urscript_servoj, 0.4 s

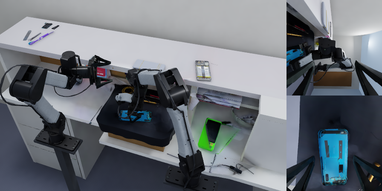R joints 49 124 92 -51 -12 -55, 261 41 174, -7 22 -97, 97 26 -2, 97. L joints 3 70 25 44 71 -90, 281 164 386, 36 -93 -1, 2 0 100, 98. Camera -612 -325 1144, 70 25 -67, 34 -94 0
servoj([0.8490, 2.1588, 1.6071, -0.8960, -0.2024, -0.9638]) # right
rq_move(3) # right
servoj([0.0450, 1.2190, 0.4404, 0.7597, 1.2463, -1.5756]) # left
rq_move(1) # left

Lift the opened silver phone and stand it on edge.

servoj([0.8179, 1.9895, 1.6573, -1.0591, -0.1857, -0.8331]) # right
rq_move(0) # right
rq_move(0) # left
